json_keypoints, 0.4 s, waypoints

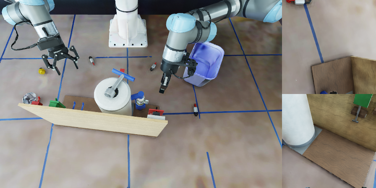R 422 -281 182, 52 22 -83, 37 -93 -1, 82. L 541 159 180, 40 -14 -91, 85 -30 42, 0. Camera 849 21 817, -42 6 -91, 5 100 4
{"right": {"points": [360.0, -306.4, 281.3, 403.6, -233.1, 182.7, 441.1, -327.9, 181.5]}, "left": {"points": [493.2, 176.4, 288.8, 549.9, 156.3, 184.4, 532.6, 162.4, 175.8]}}

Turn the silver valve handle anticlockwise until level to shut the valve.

{"right": {"points": [361.3, -505.5, 193.2, 420.1, -421.2, 111.3, 462.7, -519.5, 110.8]}, "left": {"points": [485.3, 130.6, 299.5, 541.8, 110.5, 195.1, 524.7, 116.5, 186.6]}}
